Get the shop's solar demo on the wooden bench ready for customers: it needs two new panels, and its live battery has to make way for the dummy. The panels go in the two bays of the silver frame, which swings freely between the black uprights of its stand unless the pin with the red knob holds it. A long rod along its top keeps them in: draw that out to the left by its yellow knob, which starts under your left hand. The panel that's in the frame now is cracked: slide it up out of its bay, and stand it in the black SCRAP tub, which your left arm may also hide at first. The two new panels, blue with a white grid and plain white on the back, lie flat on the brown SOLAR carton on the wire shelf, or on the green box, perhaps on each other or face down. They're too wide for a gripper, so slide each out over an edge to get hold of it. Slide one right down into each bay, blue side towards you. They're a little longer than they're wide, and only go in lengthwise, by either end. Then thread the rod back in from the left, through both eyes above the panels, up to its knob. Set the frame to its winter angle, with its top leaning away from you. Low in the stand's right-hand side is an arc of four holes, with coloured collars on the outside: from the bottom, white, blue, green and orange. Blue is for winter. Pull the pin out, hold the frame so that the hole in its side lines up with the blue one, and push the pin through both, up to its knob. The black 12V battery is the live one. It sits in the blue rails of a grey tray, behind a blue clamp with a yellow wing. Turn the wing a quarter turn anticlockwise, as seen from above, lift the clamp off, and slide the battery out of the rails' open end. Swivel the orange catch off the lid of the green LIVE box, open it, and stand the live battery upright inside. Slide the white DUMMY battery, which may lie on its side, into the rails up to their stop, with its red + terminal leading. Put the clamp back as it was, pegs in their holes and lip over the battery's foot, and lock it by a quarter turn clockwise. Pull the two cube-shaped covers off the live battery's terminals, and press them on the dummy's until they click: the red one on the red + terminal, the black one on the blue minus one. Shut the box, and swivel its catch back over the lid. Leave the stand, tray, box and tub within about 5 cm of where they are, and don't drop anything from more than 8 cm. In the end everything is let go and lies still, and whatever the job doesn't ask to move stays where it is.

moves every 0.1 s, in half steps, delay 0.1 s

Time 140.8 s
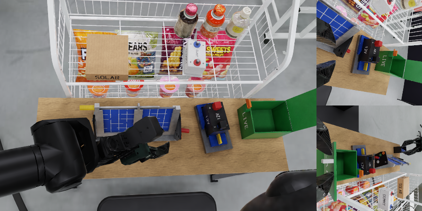C571 R656682309417556494493501600052e671622242 L533696284568567531542499409031e425604232

R519488468497508494519
R489490445496510496507
R470490431494512497500
R463492418492510497500
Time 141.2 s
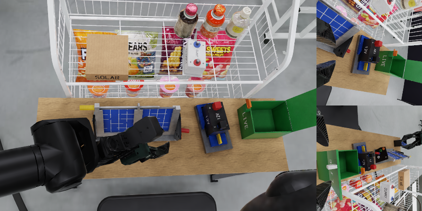C571 R659678305419558502502500600076e678612235 L533696284568567531542499409031e425604232

R471500441494504499500
R471502443492508497500
R463502440494520495500
R458498428492520495500
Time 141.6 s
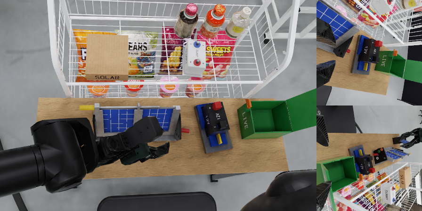C571 R653676293421560510514502599076e683589227 L533696284568567531542499409031e425604232

R445516437492522497500
R438528456492528497500
R451524467492520499500
R453530482494520497500
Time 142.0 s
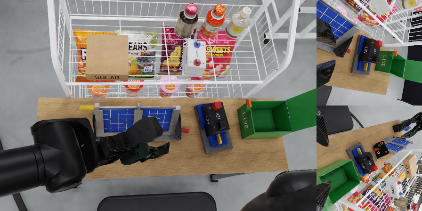C571 R644679284426563522532505594076e682572227 L533696284568567531542499409031e425604232

R452542498497526494500
R449538491494520497500
R450538496494520497500
R447546503494526497500
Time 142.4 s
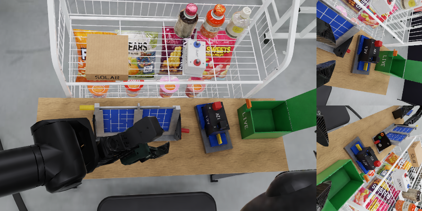C571 R636685284432566531546506588076e681570227 L533696284568567531542499409031e425604232

R446540501496522500500
R446538501496522498500
R445544505496526496500
R446538503496522498500
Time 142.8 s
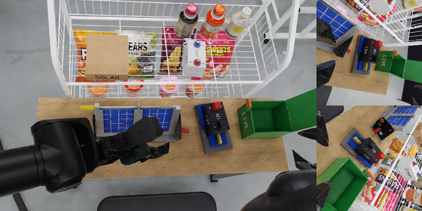C571 R626696286443570543565505576076e683577227 L533696284568567531542499409031e425604232

R447538503496522498500
R445542507496526496500
R446538503496522498500
R447536505496522500500
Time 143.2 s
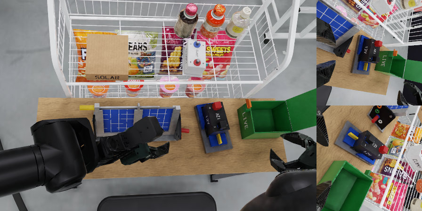C571 R616705287455573551578505563076e683589225 L533696284568567531542499409031e425604232

R447542511496526498500
R447538509498522498500
R449536511498524498500
R453540512498526496500
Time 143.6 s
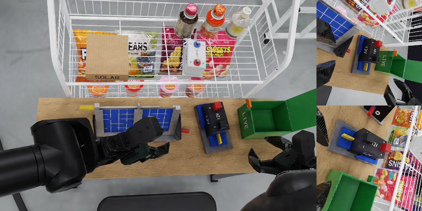C571 R607712288465576555587504550076e682604224 L533696284568567531542499409031e425604232

R453536510498522496500
R475522508498512498500
R479520506498510500500
R483524507498512498500
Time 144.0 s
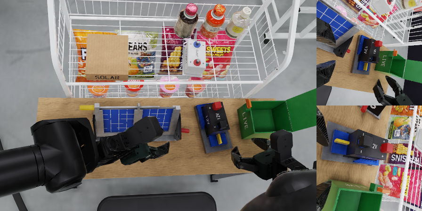C571 R599719289476577559594502535076e676621222 L533696284568567531542499409031e425604232

R476520504498510498500
R484518505500508498500
R486514505500508500500e481532490
R490514503500506498500
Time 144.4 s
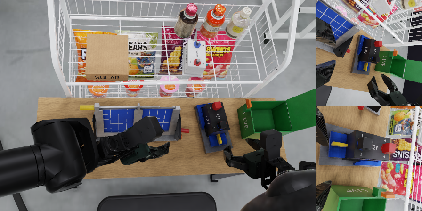C571 R595722290482578559596502528076e672629221 L533696284568567531542499409031e425604232

R490512503500506498500
R492514503498506498500
R490514503498506500500
R493508505
